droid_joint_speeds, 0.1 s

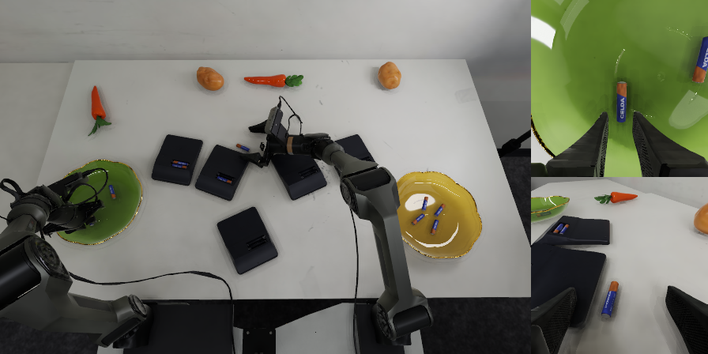R joints 17 148 -99 -82 -54 50, 490 39 22, 24 91 -34, 97 -26 -2, 94. L joints 37 97 -48 -4 38 10, 243 471 31, 12 7 -99, 50 -86 0, 23. Camera 5 -5 857, 41 -1 -91, -1 -100 0

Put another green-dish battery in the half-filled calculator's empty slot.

[0.00, 0.00, 0.00, 0.00, 0.00, 0.00, 0.06, 0.00, 0.06, 0.05, -0.01, -0.11, 0.01, 0.77]
